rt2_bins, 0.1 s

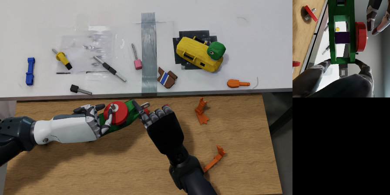R 449 19 126, 74 63 -21, 12 19 98, 51, tips 0 95 172, 1 163 187, -13 98 116, -31 103 119, -51 105 116. L 426 93 183, 66 -61 -44, -55 -79 28, 17, tips 37 95 172, 37 132 183, 37 94 119, 53 96 115, 70 102 111. Camera 126 -17 905, 42 2 -91, 4 -100 0

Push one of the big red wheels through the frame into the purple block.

0 128 128 128 128 128 128 250 128 128 128 128 128 128 128 128 128 128 128 128 128 128 128 134 132 133 122 131 139 156 128 126 129 128 130 128 128 128 128 128 128 128 128 128 128
